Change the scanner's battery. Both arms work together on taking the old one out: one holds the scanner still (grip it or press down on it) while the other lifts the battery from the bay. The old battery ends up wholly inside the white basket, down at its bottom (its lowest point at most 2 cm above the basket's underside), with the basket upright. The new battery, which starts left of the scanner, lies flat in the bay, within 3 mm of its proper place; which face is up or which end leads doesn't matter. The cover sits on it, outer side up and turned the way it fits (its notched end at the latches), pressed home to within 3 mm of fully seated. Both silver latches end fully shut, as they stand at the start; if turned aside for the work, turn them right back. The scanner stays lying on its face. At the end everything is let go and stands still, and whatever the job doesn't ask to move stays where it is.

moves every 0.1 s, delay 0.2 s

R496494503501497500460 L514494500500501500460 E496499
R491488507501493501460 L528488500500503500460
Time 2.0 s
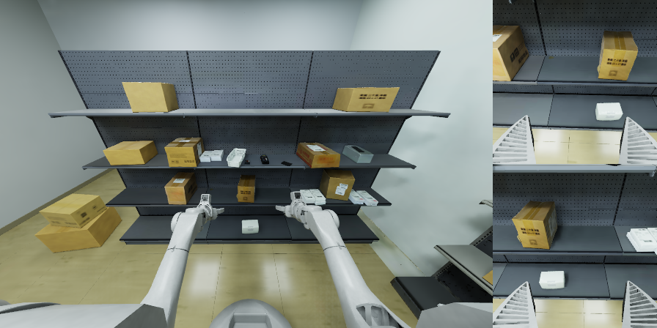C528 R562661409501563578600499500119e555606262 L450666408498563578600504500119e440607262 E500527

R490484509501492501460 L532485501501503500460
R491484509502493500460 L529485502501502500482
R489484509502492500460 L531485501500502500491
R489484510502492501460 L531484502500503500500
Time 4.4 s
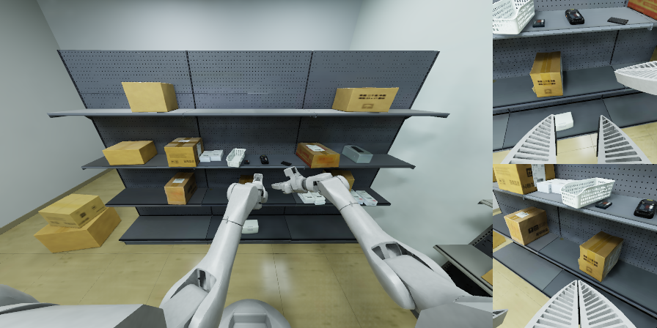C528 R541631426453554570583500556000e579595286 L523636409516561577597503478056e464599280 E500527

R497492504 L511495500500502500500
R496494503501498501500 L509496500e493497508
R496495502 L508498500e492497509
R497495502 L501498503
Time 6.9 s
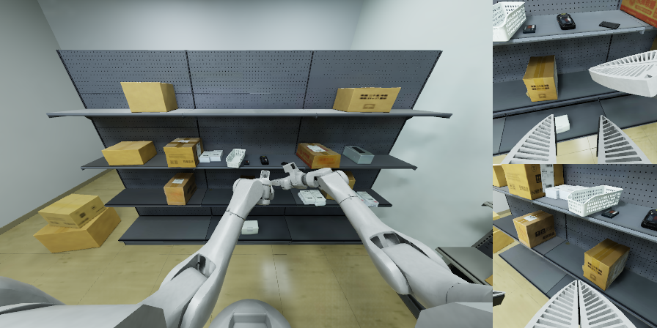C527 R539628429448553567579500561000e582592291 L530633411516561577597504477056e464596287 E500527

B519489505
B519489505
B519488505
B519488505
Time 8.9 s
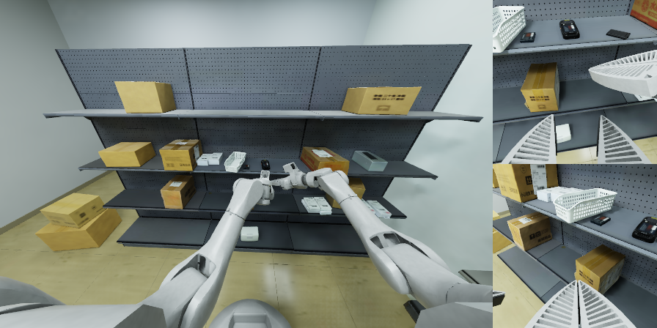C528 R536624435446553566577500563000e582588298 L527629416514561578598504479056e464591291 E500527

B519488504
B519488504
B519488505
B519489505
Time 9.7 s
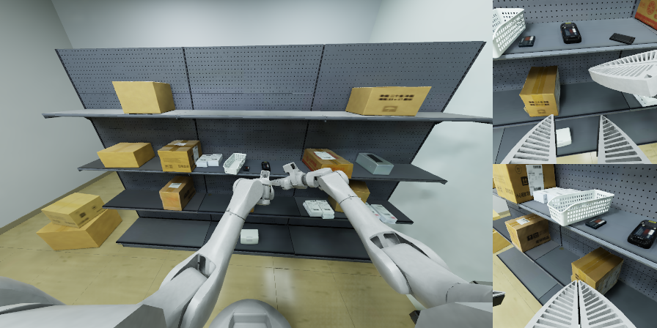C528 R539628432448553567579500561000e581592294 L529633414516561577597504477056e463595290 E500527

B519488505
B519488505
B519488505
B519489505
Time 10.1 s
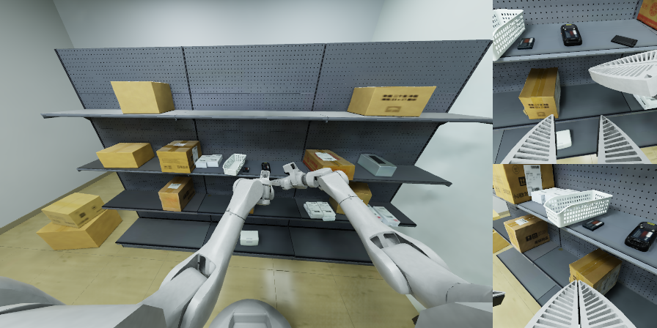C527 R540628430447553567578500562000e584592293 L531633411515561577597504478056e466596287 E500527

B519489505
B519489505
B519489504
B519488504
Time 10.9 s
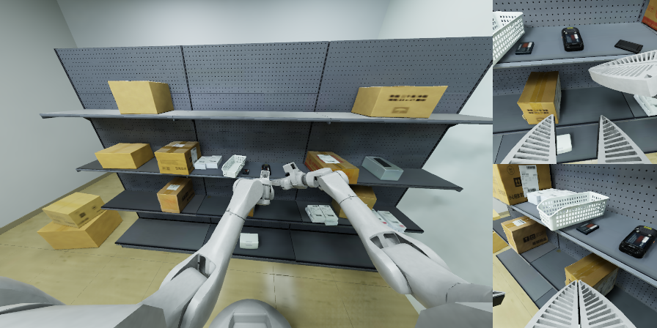C527 R538626433448553567579500562000e581591295 L529631415516561577597504477056e463594290 E500527

B519489505
B519489505
B519488504
B519488504
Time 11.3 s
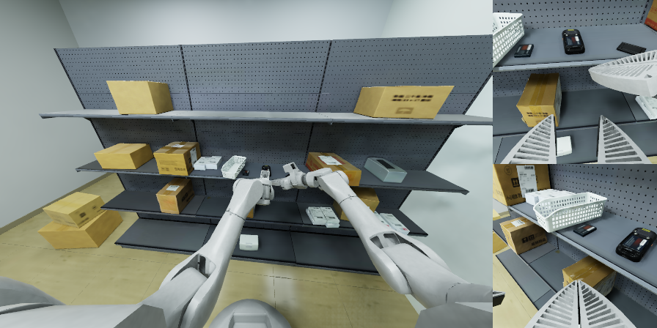C528 R536628429448553567579500561000e578592291 L527633411516561577597504477056e460596287 E500527

B519488505
B519488505
B519489505
B519489505
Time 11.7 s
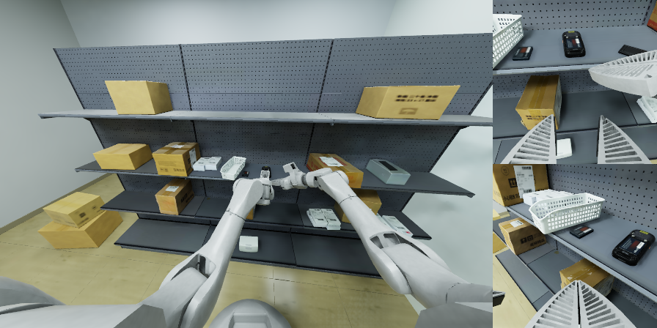C528 R539626431449553567579500561000e580590293 L529631412517561577597504476056e461593289 E500527

B519489504
B519488504
B519488505
B519488505
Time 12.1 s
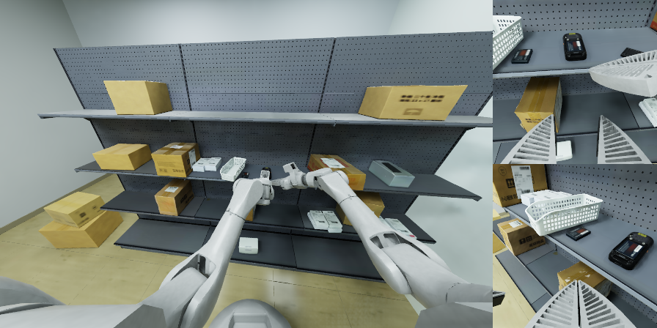C527 R534624436449553567579500561000e576588298 L525629417517561577597504476056e457591294 E500527

B519488505
B519489505
B519489504
B519489504
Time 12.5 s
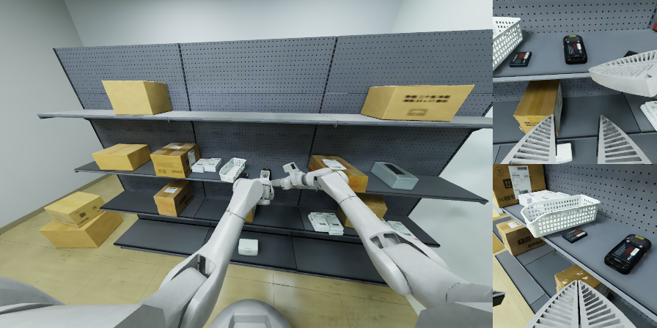C527 R537624431448553567579500561000e579589293 L528629413517561577597504476056e461592289 E500527

B519488505
B519488505
B519488505
B519488505
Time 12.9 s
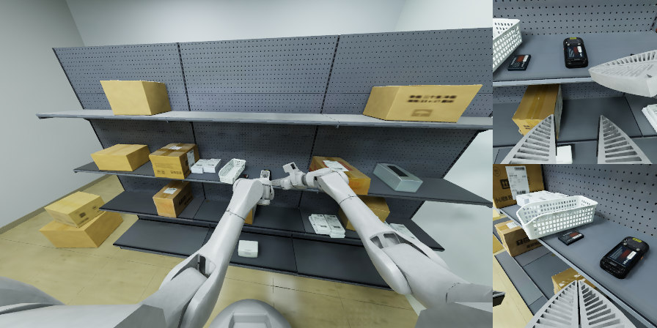C528 R541628433448553567579500562000e584592295 L532633414516561577597504477056e466596290 E500527

B519488505
B519488504
B519489504
B519489504
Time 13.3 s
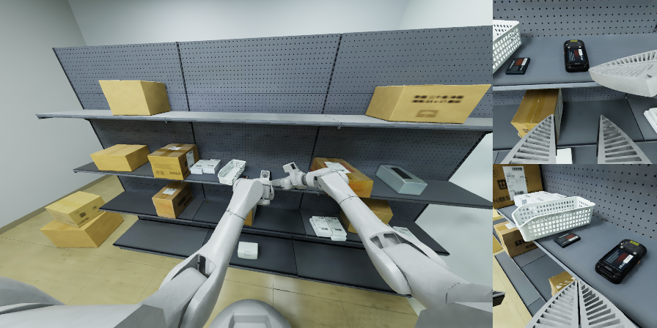C528 R539629430448553567579500562000e582593292 L530634411516561577597504477056e463596287 E500527

B518489505
B518488505
B518488505
B519488505
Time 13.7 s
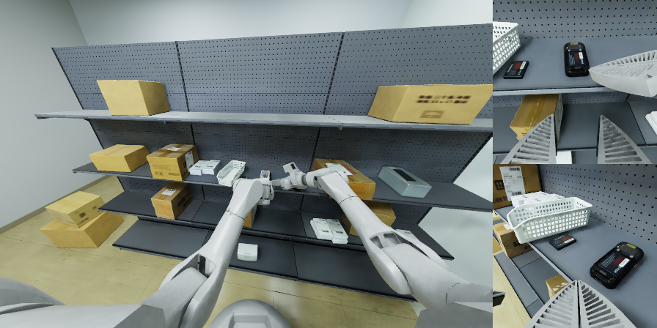C528 R536624430448553567579500561000e577588292 L527629411517561577597504476056e459591288 E500527

B519488505
B519488505
B519489504
B519489504
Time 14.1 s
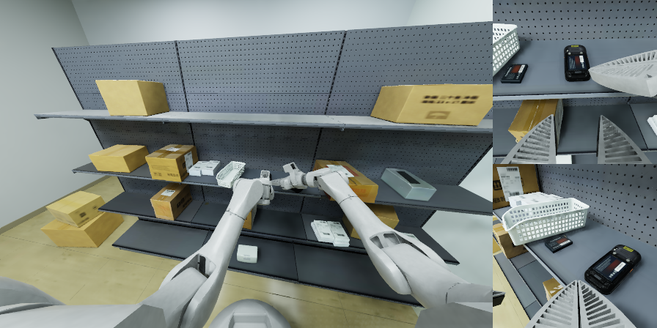C528 R538627432448553567579500562000e581591294 L529632413516561577597504477056e463595289 E500527

B519489505
B519488505
B519488505
B519488505
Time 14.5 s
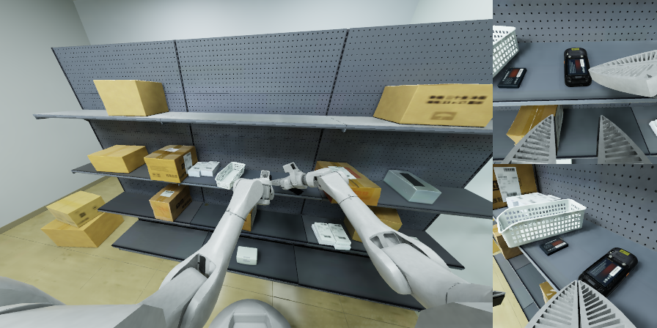C528 R537626432448553567579500561000e579591294 L528632413516561577597503477056e461594290 E500527

B519488505
B519488504
B519488504
B519488504
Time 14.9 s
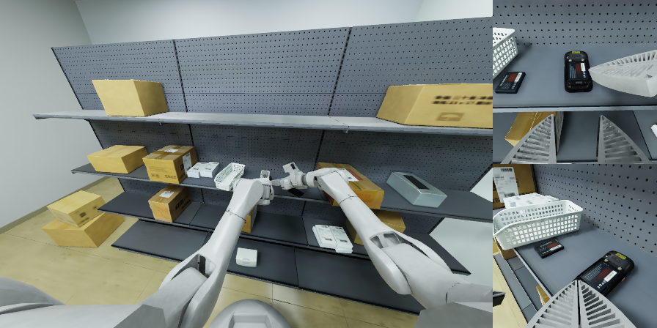C527 R537626434448553567579500561000e579590296 L528631416516561577597503477056e460593292 E500527

B519489505
B518489505
B518489505
B518488505
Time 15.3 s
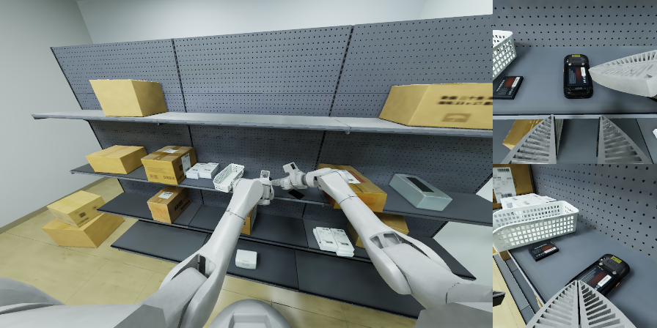C527 R535625432448553567579500561000e577589294 L526630414516561577597503477056e459593290 E500527

B519488505
B519488505
B519488505
B519488504
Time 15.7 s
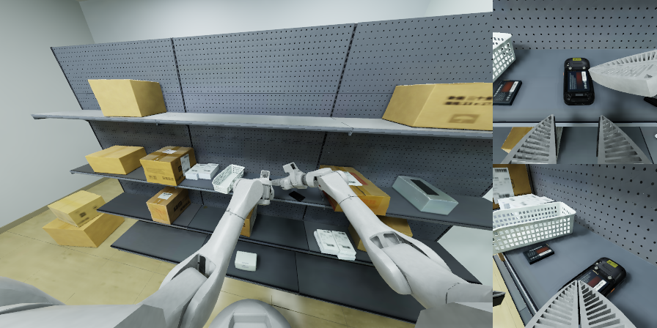C527 R535627431448553567579500562000e578592293 L526632412516561577597503477056e460595288 E500527

B519488504
B519489505
B519489505
B519489505
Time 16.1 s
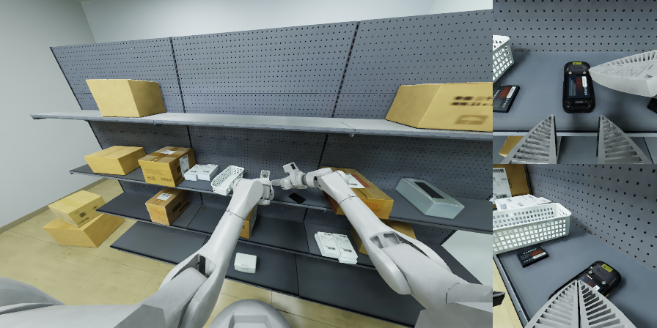C527 R534621434448553567579500561000e577585296 L525626415516561577597503477056e458588292 E500527

B518488504
B518488504
B518488505
B519488505
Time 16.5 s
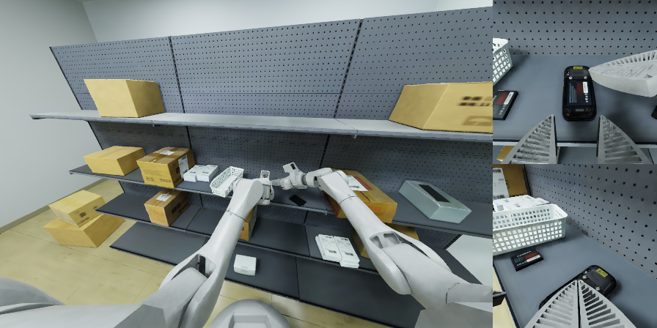C528 R539627432448553567579500562000e582591294 L530632413516561577597503477056e464595289 E500527

B519488505
B519488505
B519488505
B519488504
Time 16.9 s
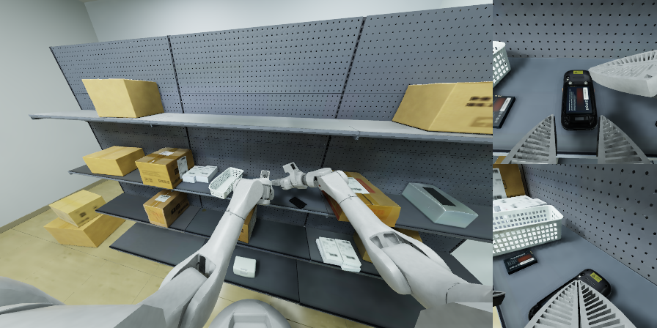C528 R532629433448553567579500561000e574594295 L523634414516561577597503477056e456597290 E500527

B519489504
B519489505
B519489505
B518488505
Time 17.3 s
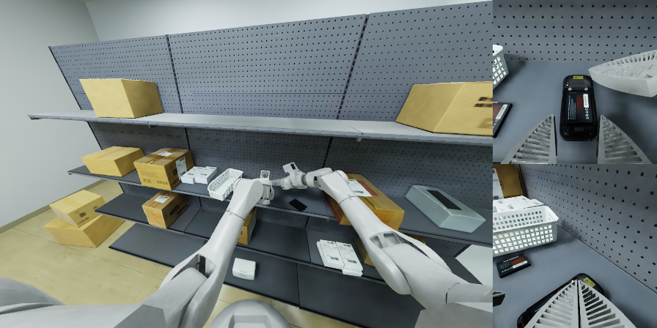C528 R534625426448553567579500561000e577589288 L525630407516561577597503477056e459592284 E500527

B514490503
B510493502
B506495501
hold
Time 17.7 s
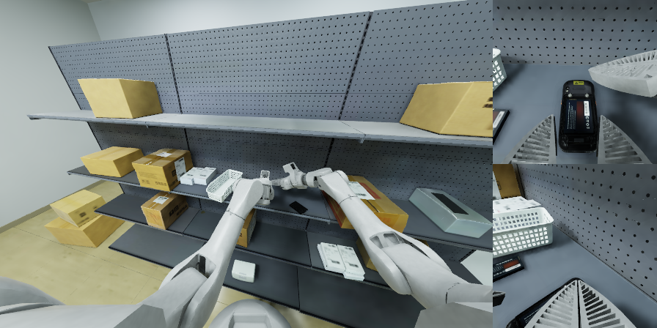C528 R539627431448553567579500561000e580592293 L530632413517561577597503476056e462595289 E500527

hold
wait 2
R498505507 L502504508498501500500
R495511513 L505509516495500501500
R493513516 L507510520494500501500
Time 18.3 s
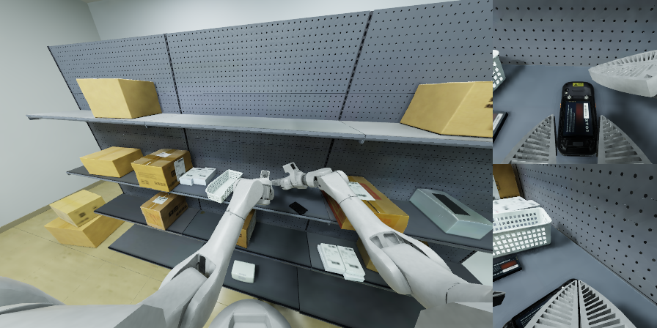C528 R537626428448553567579500561000e578589290 L528631410517562576597504476056e461591288 E500527

R495512515501499499500 L509507517495500500500e500477528
R497507511 L506504512e495483522
R498506508 L498504512499499501500
R498509505 L499508509
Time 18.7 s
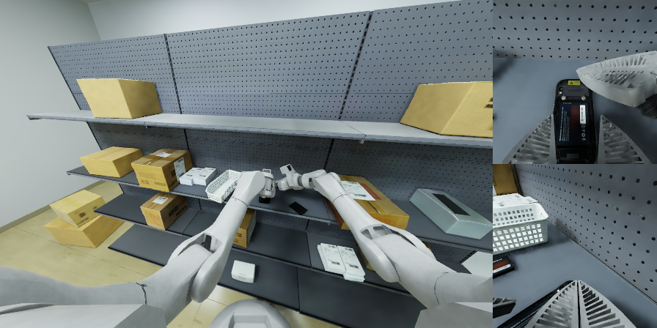C528 R534631433448553567579500562000e574587294 L531635416516568572597502476056e462585295 E500527

R499509504 L502507506
R499507504 L503506504499501500500
R499506504 L502505504e494491510
R500504502 L501502503e493492509
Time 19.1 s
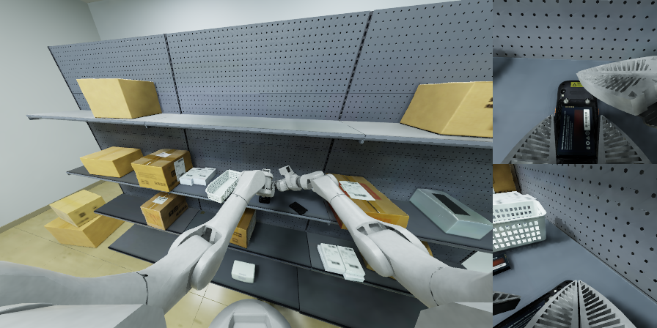C528 R533634435447553567579500562000e573586295 L530639418516569571597503476056e460582299 E500527

R501503501 L495502504
R501505501 L497504502
R501505501 L500504500
R501504500 L501504499
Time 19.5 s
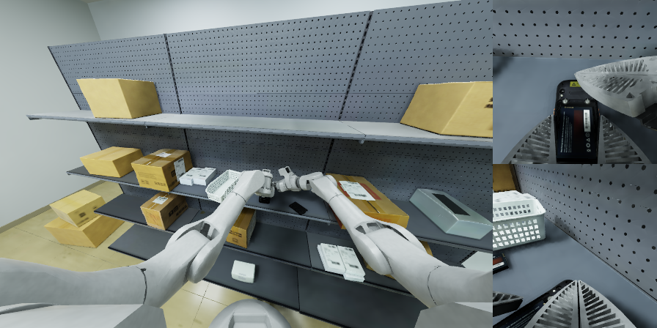C528 R533636435447553567579500562000e572585296 L530640419515569571597503476056e459580301 E500527

R502504500 L502504499
R502504500 L501504499e496497504
R502504500 L501503499e496497504
R501503499 L498501501
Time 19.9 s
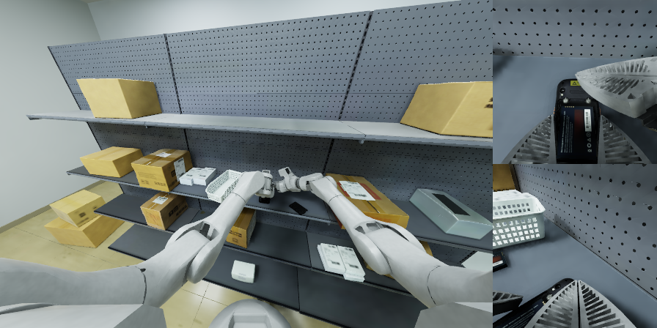C528 R533636435447553567579500562000e572585296 L531641419516569571597503476056e458580301 E500527

R501503499 L498501500
R501503499
R501503499
R500503499
R500503499
R501502499
R501502499
R501502499
R500502499
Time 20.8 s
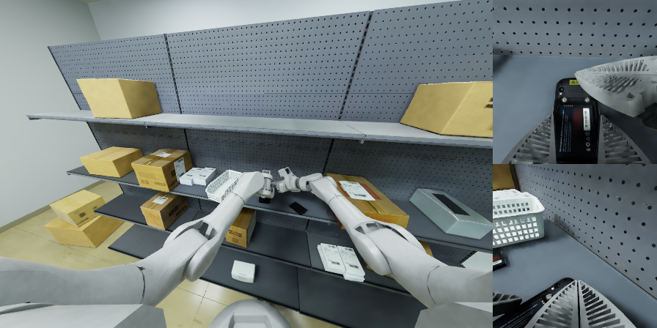C528 R533636435448552567578499562000e572585296 L531641419516569571597502476056e457579302 E500527

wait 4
R501502500 L500501500500500500477
R501502500 L500501500500500500477
R500502500 L502501499500500500488
R501502500 L502501499500500500488
R501502500 L502497499500500500488
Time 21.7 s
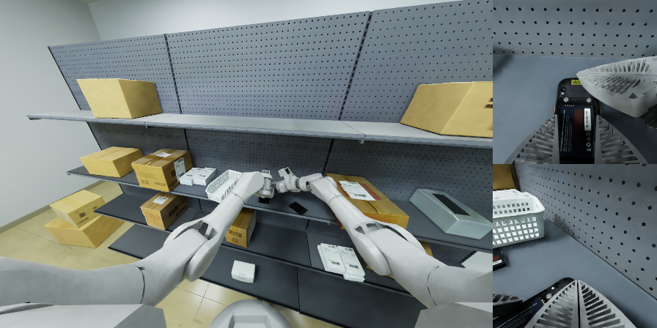C528 R533636435448552567578499562000e572586296 L530641419515569571597503476046e457579302 E500527

R501502500 L501493500
R501502500 L501489500
R501502500 L501486501
R501502500 L495476498e494498503
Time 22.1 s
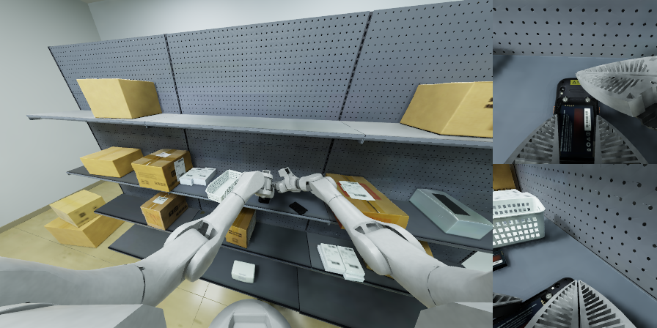C528 R533636435447552567578499562000e572586296 L530640419515569571597503476046e457579302 E500527

R502502500 L489468495e491501501
R502502500 L485468498
R502496500 L483471500501501500490
R501490500 L479472502500503500490
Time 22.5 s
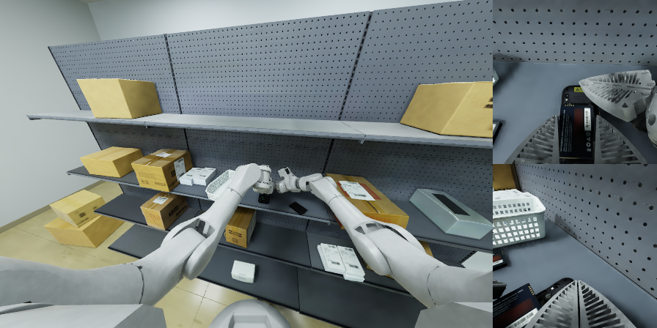C528 R533636435447552567578499562000e572586296 L527630417515569571597503476046e455579302 E500527

R501487501 L478474504
R508485493500502501500 L475476509502502500490
R516484484500505501500 L472479511502504499490
R515489481499505501500 L472481512502503499490
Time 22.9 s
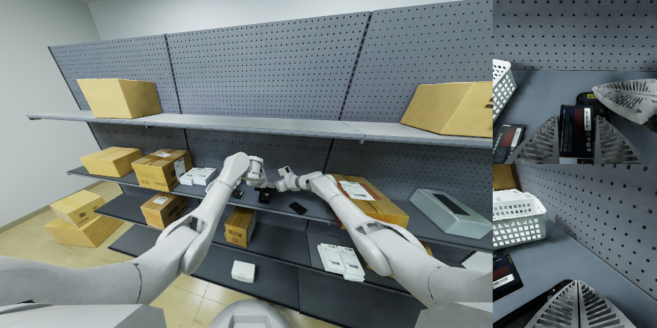C528 R534633434449553567579499561000e573587294 L518621417518570570596503472046e449579303 E500527

R511494481499507501500 L469484513502503500490
R510494484499511501500 L468487514501504500490e460482509
R506497485498511501500 L467489514501502500490e460479509
R504497484498511502500 L463491517502501500492
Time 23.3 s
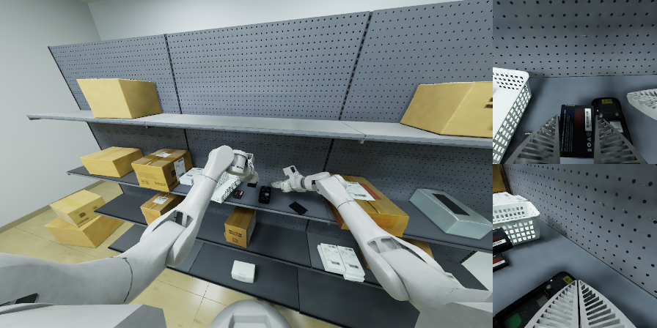C528 R541630427458554573586499551000e575593285 L508617420523569568594502466042e438575305 E500527

R506496484499512502500 L463493517502502500492
R504498484499510501500 L466494516502502500492
R505499484499510501500 L465495516502502500490e464474501
R509498485499512501500 L463497516502503500490e463470500
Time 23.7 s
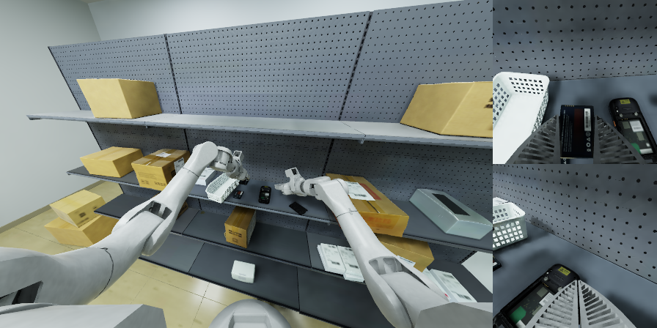C528 R544629421469555577593500537000e570598277 L495616425526568568593502462042e424568306 E500527

R507499486498511501500 L460494518
R506499486498511501500 L462494517502502501490
R509498485499512501500 L463498515502503500490
R506499486499511501500 L464496516502502500490
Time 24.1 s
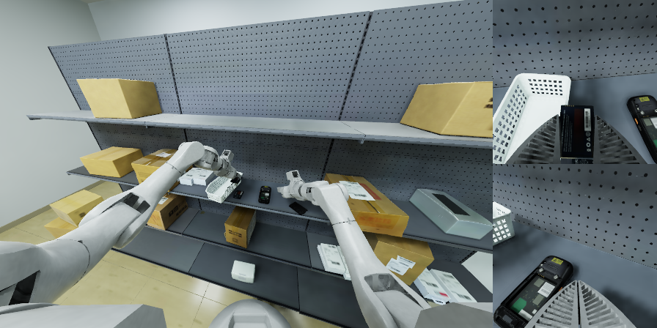C528 R549629415484557580598501519000e560601271 L481617429530568567590502457042e412558305 E500527

R507500486499511501500 L464497514
R508500485499512501500 L464496514502501500490
R507500486499511502500 L467497513502502500490e487483497
R508501484499513502500 L480495510
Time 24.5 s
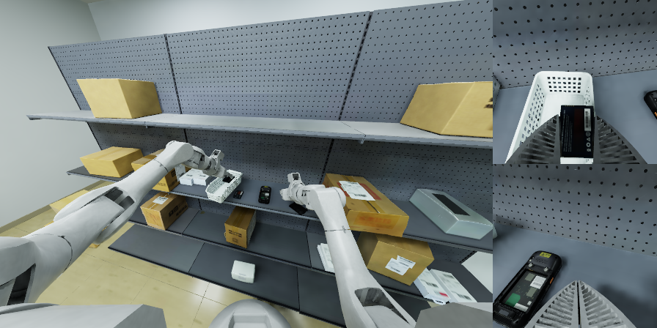C528 R552629410497559581600500504000e550601266 L470618433532568566589502455042e406553304 E500527

R512502481499516501500 L491492508
R510503478498517501500 L499494505
R508502479498517502500 L500496503
R508502480499517502500 L500496503
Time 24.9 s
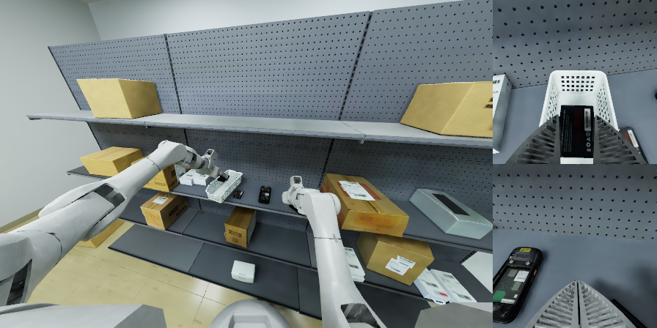C528 R558631403514560578598500482000e537599260 L464618434533567566589502454042e404550304 E500527

R509502481499517502500e474488489 L500497503
R504500489500510502500e492497495 L501497502
R503500492500508501500
R508500490500511500500
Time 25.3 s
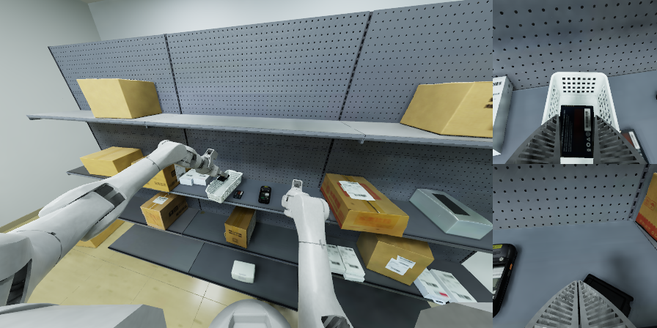C528 R562632394531563571592500460000e525594256 L464617435533567567589503454042e404550304 E500527

R505501489500510501500
R501501495500506501500e502502499
R501501497500505501500e505503500
R506499497500505500500
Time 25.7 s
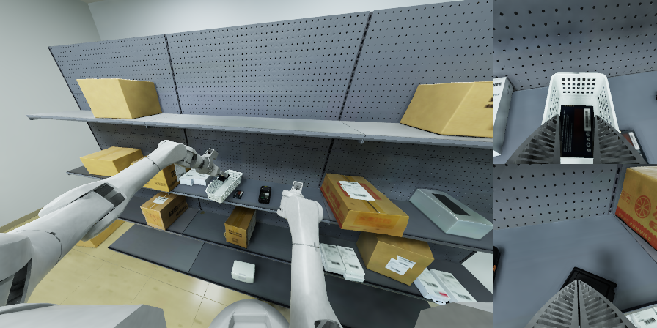C528 R564633390538564567587500450000e522593254 L464617435533567567589503454042e404550304 E500527

R502497498501505501500
R500498499501504501500
R500499499501504501500e503502500
R501500498501504501500e504503501
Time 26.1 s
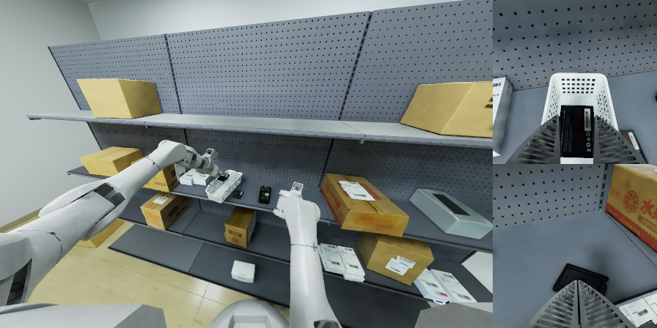C528 R567633388544564563583499444000e522593254 L464617435533567567589503454042e404550304 E500527

R503500498500503501500
R501500498500503501500
hold
R499499503
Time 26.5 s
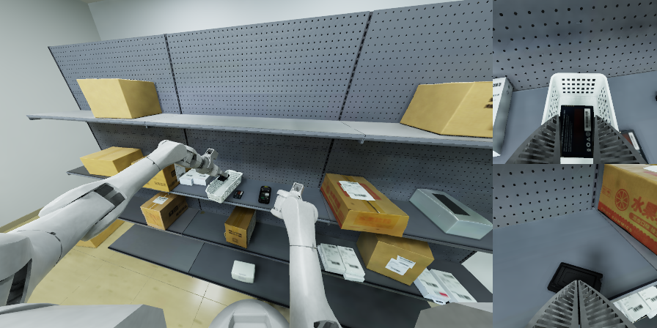C528 R568634387547564561580498440000e522593254 L464617435533567567589503454042e404550304 E500527

R500499503
R500498503
R500498502
R500499502
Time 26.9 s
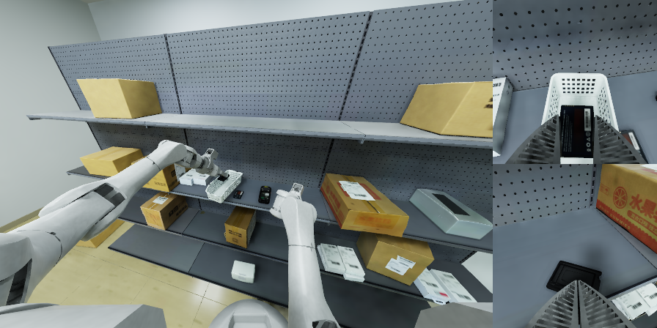C528 R568634387547564561580498440000e522593254 L464617435533567567589503454042e404550304 E500527

R500499502
hold
hold
hold
hold
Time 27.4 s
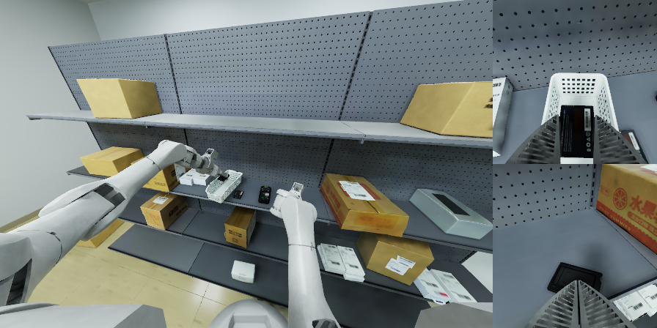C528 R568634387547564561580499440000e522593254 L464617435533567567589503454042e404550303 E500527

R500500500500500500540 L500515496
R499500500500500500540 L500529491
R500501500500500500540 L499527492
R500501500500500500540 L499529497
R499500500500500500540 L500534501
R499501500500500500540 L501530499
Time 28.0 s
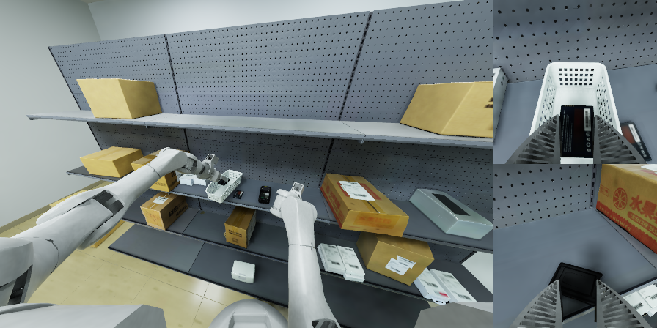C528 R568633387547564561580499440061e522593254 L465625433533566567589503454042e404554302 E500527

R504503505500503500527 L501530500
R507506510500505500513 L501533501
R506504511500504500500 L501531499
R506505512500505500500 L500516499
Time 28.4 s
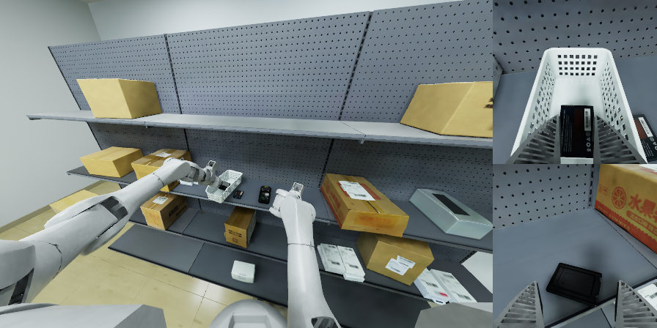C528 R569635389549564559578499437102e522592256 L465638434533566567589503454042e406557302 E500527

R508507513500506500500 L500506499
R506504510500504500500 L500503500
R504504508501503500500 L500504499
R503507506 L499503499
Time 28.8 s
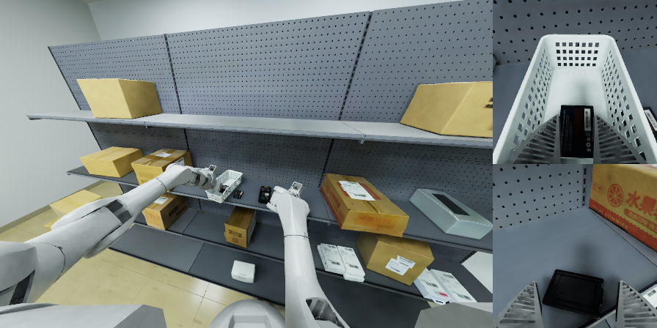C528 R572637393553564556573499432103e523591261 L465641434533567567589503454042e407558302 E500527

R503508504 L499503500
R504506504500501500500 L499503500
R503504503
R501503502
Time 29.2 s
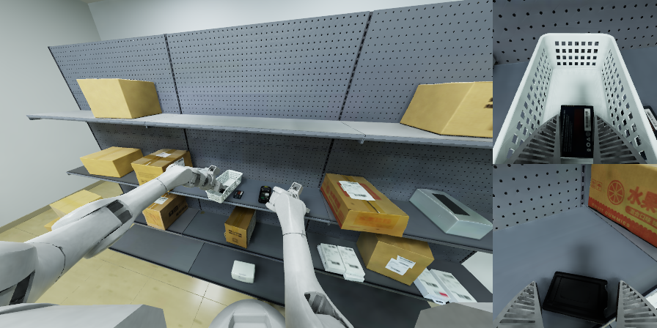C528 R573640395554564555572499430103e523591263 L465642434533567567589503454042e407558302 E500527

R501505501
R501506501
R501504500
R501504500
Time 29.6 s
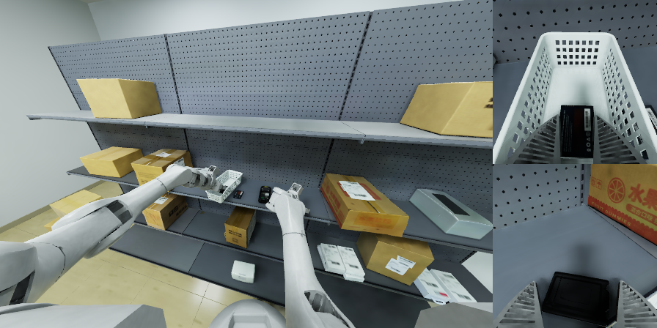C528 R573642395554564555572500430103e523591263 L465642434533567567589503454042e407558302 E500527

R501505500
R501504500
R501503499
R500502499
